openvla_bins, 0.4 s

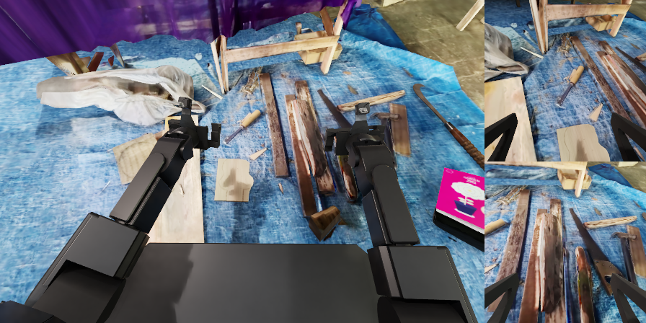R 307 -90 634, 11 -48 87, 99 -5 -16, 99. L -117 -108 650, 28 -48 83, 96 14 -24, 99. Base. Camera 779, 0 -50 -87

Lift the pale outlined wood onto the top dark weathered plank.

128 128 128 128 128 128 253 178 150 148 101 167 134 253 128 128 128
